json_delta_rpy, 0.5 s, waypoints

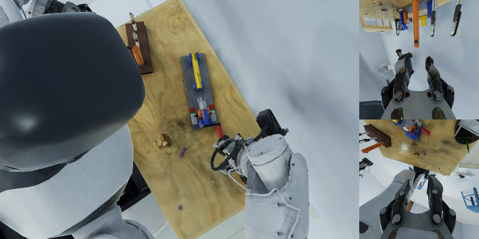R 289 -169 291, -18 33 -93, 8 -93 -35, 44. L 192 274 216, 61 -72 -32, 76 65 1, 32. Camera 155 -197 1359, 8 14 -99, 86 -51 0

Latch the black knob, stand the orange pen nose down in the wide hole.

{"right": {"position": {"x": 0.0, "y": 0.1, "z": 0.0}, "rotation": {"roll": 0.1, "pitch": 0.0, "yaw": 0.0}, "grip": 0.37}, "left": {"position": {"x": -6.6, "y": 11.9, "z": 0.0}, "rotation": {"roll": 0.5, "pitch": 0.4, "yaw": 0.2}, "grip": 0.27}}
